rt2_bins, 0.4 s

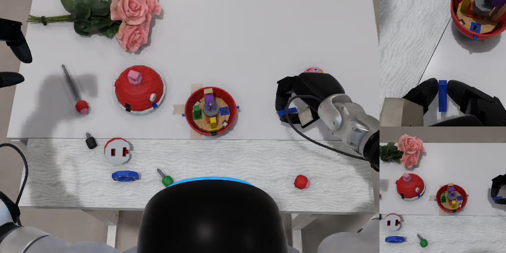R 320 -139 52, -15 52 -84, 93 37 7, 10, tips -7 69 124, -11 87 122, -48 36 55. L 302 274 309, -4 -60 -80, 89 -39 25, 17, tips 17 72 123, 17 95 127, 51 47 52. Camera -1 2 845, 35 5 -93, -1 -100 -6

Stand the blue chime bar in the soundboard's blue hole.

0 133 165 150 179 146 121 255 128 128 128 128 128 128 128 128 128 128 128 128 128 128 128 194 128 128 128 128 128 128 128 128 128
